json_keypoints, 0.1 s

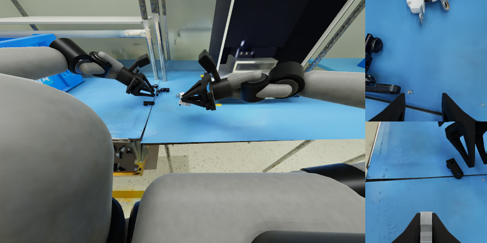R 364 50 91, 13 92 -36, 99 -12 5, 9. L 479 189 42, 16 -71 -69, -98 -21 0, 31. Base. Camera 62 60 296, 69 -1 -72, 0 -100 0
{"right": {"points": [348.1, -60.4, 134.2, 349.5, 52.3, 90.4, 378.7, 48.6, 91.8]}, "left": {"points": [460.7, 273.5, 125.4, 454.6, 183.5, 42.3, 504.3, 194.3, 42.5]}, "base": [0.0, 0.0, 0.000]}

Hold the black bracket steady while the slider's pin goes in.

{"right": {"points": [348.1, -60.4, 134.2, 354.2, 51.7, 90.6, 374.0, 49.2, 91.6]}, "left": {"points": [445.6, 285.6, 125.1, 441.1, 196.6, 40.8, 490.7, 208.9, 40.6]}, "base": [0.1, 0.0, -0.002]}
